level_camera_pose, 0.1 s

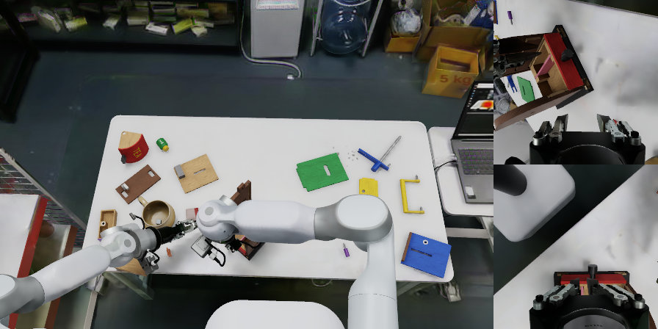R -69 1247 369, 7 99 8, -75 1 67, 12. L -172 1270 446, 67 59 45, -63 77 -8, 45. Camera 1338, -2 89 46, 100 2 0
R483812342507599508425501567012 L457817361567559545437577492045

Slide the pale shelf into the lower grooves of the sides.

R483812342508599508425501566012 L456813367562564545432572490045
